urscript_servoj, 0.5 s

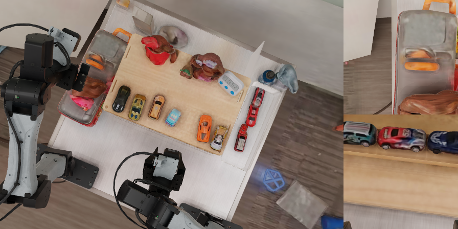R joints 83 63 37 -45 49 65, 150 -41 137, 77 13 -62, 16 -99 0, 63. L joints 13 76 97 -84 7 12, 274 273 313, 46 -2 -89, -1 -100 1, 97. Camera 181 -43 1567, 5 2 -100, 38 -93 0
servoj([1.4499, 1.0937, 0.6441, -0.7899, 0.8537, 1.1365]) # right
rq_move(92) # right
servoj([0.2265, 1.3349, 1.6926, -1.4590, 0.1217, 0.2092]) # left
rq_move(3) # left

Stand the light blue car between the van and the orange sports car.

servoj([1.4315, 1.4214, 0.6594, -0.4589, 0.9654, 1.1194]) # right
rq_move(90) # right
rq_move(1) # left
